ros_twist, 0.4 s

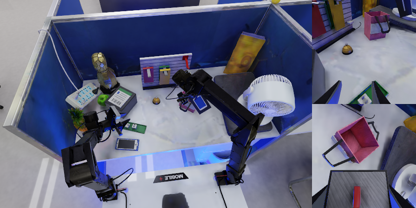R 372 -156 257, 48 -33 -82, 23 -85 48, 72. L 338 201 141, 46 -85 -25, -88 -47 0, 40. Camera -131 96 939, 56 -7 -83, -12 -99 0

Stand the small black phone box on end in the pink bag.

right_twist: {linear: {x: 0.073, y: -0.049, z: 0.031}, angular: {x: 0.53, y: -0.67, z: -0.78}}
right_gripper: {position: 0.031}
left_twist: {linear: {x: 0.000, y: 0.000, z: 0.000}, angular: {x: 0.00, y: 0.00, z: 0.00}}
left_gripper: {position: 0.040}
